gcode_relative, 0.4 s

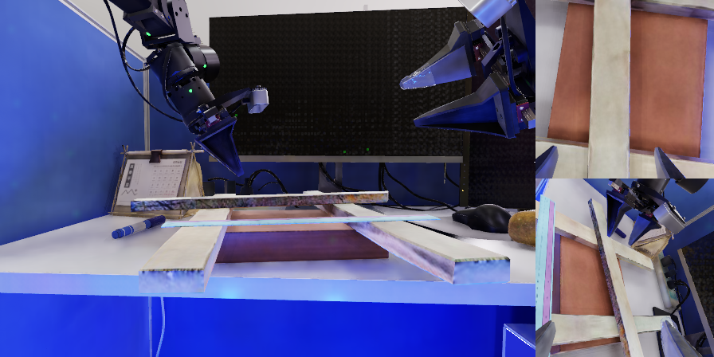R 320 -191 196, 48 82 -32, 69 -13 71, 70. L 456 32 120, 8 -52 -85, -98 -18 1, 65. Camera -24 -12 125, 100 -2 -5, -2 -100 0

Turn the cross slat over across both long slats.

T1 G91 G1 X-0.1 Y0.2 Z0.5 A0.2 B-0.1 C0.0 S70.1
T2 G91 G1 X7.6 Y-24.4 Z-41.3 A0.0 B0.0 C-1.1 S63.4
